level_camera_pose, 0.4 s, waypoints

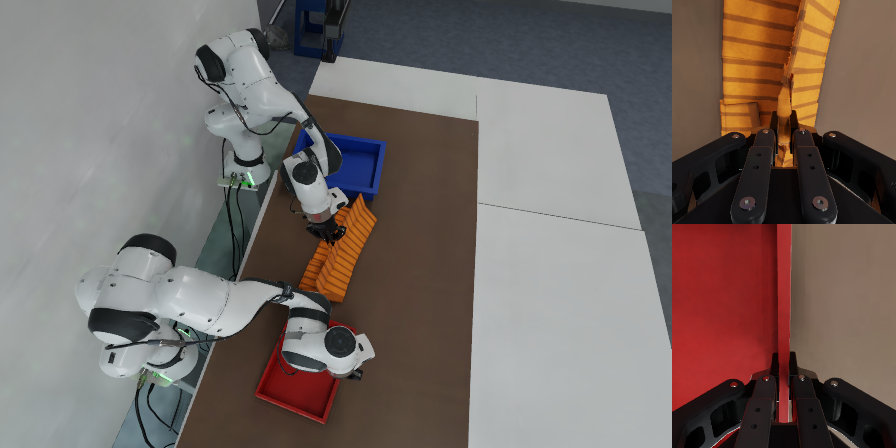R 19 1217 252, 1 100 2, 94 -1 -34, 10. L -10 1133 652, 19 98 -4, 95 -19 -25, 12. Camera 1270, 1 84 54, 100 -1 0
R505804313501600502594499466010 L497783413519598496595481475012

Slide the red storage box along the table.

R506805318500600500599500488000 L495785416523597494594476475000
